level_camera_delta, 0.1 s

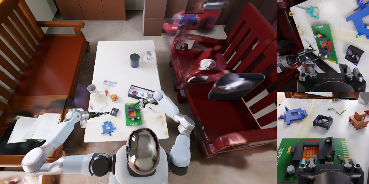R -3 1311 647, -70 71 -7, -10 0 99, 53. L -249 1172 516, 71 60 38, -69 69 19, 62. Camera 1383, 2 85 53, 100 -2 0

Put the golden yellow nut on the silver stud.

R498499499500500500501 L500500500500500500501
